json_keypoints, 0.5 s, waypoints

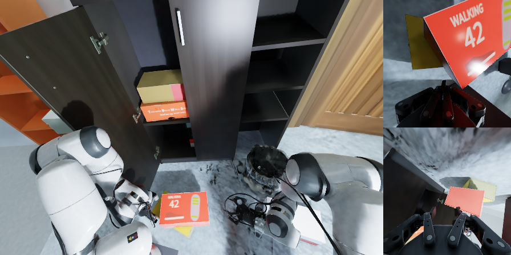R 350 -18 223, 34 87 -35, -92 23 -32, 62. L 183 387 182, -19 -36 -91, -21 -89 40, 0. Camera 48 2 1218, 64 25 -73, 24 -96 -12
{"right": {"points": [308.3, -122.6, 265.0, 387.2, -27.7, 235.8, 312.0, -8.7, 209.3]}, "left": {"points": [205.2, 430.2, 291.5, 180.6, 377.5, 186.0, 185.0, 395.6, 177.9]}}

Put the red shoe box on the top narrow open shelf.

{"right": {"points": [248.3, -124.2, 205.8, 334.1, -29.2, 198.9, 263.3, -11.7, 146.2]}, "left": {"points": [206.3, 430.5, 291.3, 181.2, 378.3, 185.7, 185.5, 396.2, 177.8]}}
